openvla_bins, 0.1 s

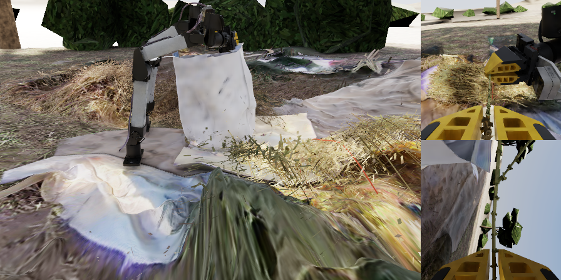R 106 -427 1788, 56 -19 81, -13 -98 -14, 5. L 29 -499 1894, 52 29 -80, -85 22 -48, 8. Camera 628, 1 -96 -29

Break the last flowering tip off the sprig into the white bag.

128 128 128 128 128 128 0 125 127 132 128 128 128 0
